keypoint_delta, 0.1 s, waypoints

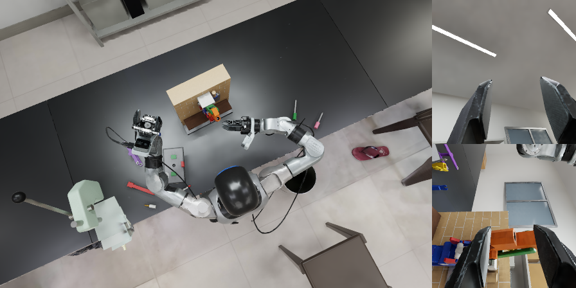R 26 910 275, -100 0 2, 0 -100 2, 40. L -187 637 222, 27 -95 13, 95 24 -19, 44. Camera 1189, -1 98 22, 100 1 0

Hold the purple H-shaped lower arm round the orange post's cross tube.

R500499501500507500499498499 L487494489464483487470500482
